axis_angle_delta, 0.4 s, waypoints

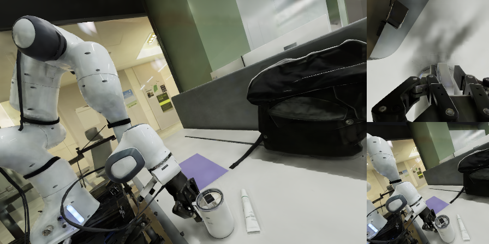R 328 -309 43, 14 -21 -97, 83 55 0, 33. Camera 191 -698 419, 47 86 -19, 77 -51 -38

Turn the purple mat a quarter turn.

position: -0.8 0.6 5.0; rotation: -0.55 -0.10 -0.83 0.7; gripper: 5.5
